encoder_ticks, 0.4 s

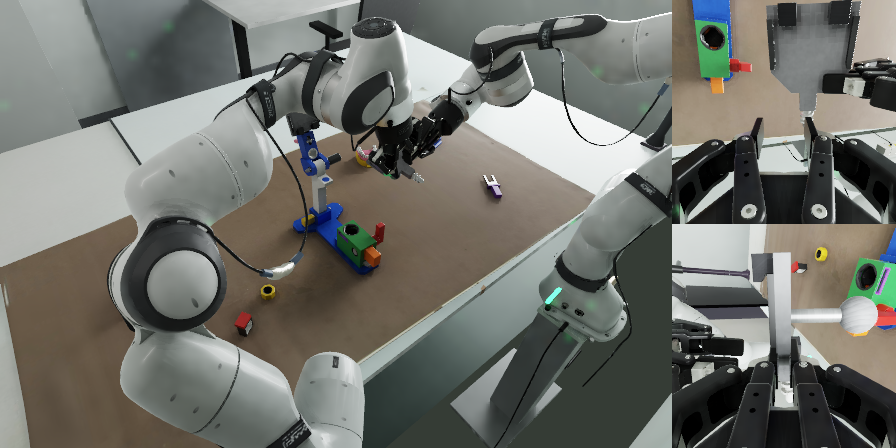R joints 10 -24 2 -143 72 108 -32, 375 -98 288, -9 91 -41, 15 -39 -91, 11. L joints 43 45 -120 -115 38 109 -85, 333 -32 317, 3 -34 -94, 8 -94 34, 42. Camera -175 522 868, 57 -42 -70, -59 -81 0
2165,1778,2066,425,2867,3272,1685,11,2540,2566,688,739,2485,3288,1076,42

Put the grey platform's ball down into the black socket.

2181,1776,2076,402,2934,3282,1735,0,2540,2566,688,739,2485,3288,1076,43
